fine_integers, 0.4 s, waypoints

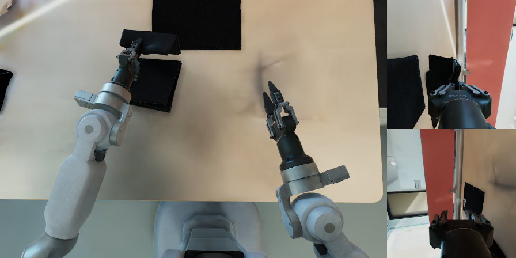R 469 -126 238, 95 24 -22, -22 -1 -97, 50. L 640 213 144, 92 -20 -34, 34 -4 94, 11. Camera 305 35 826, 12 3 -99, 1 -100 -3
46912,-12570,23824,-14631,11945,-9019,4952,64026,21319,14389,15534,12968,8646,1063

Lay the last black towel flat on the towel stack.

46922,-12569,23808,-14638,11942,-9012,5034,64048,21478,13557,15597,13066,8539,0
